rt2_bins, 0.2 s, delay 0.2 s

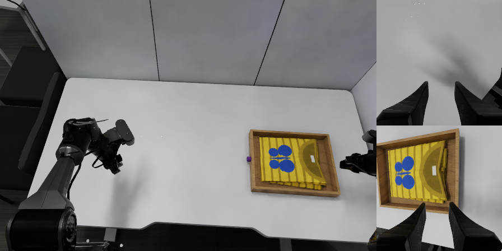R 299 -417 159, 29 28 -92, -1 -96 -29, 33. L 274 294 148, 9 -14 -99, -82 -57 1, 38. Camera -50 50 960, 49 3 -87, 7 -100 0

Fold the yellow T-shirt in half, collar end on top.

0 128 128 128 128 128 128 169 128 128 128 128 128 128 156
